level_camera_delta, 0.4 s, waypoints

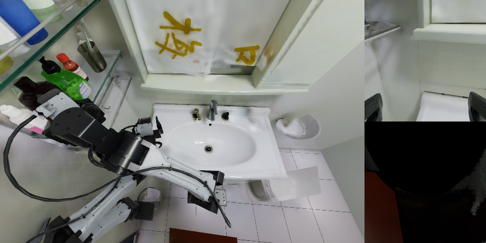R -336 282 201, -83 4 55, 55 0 83, 75. L -182 513 311, -18 2 98, 98 2 18, 79. Camera 828, -3 86 50, 100 4 0

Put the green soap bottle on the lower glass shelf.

R471504502500493498477 L500500500500500500501
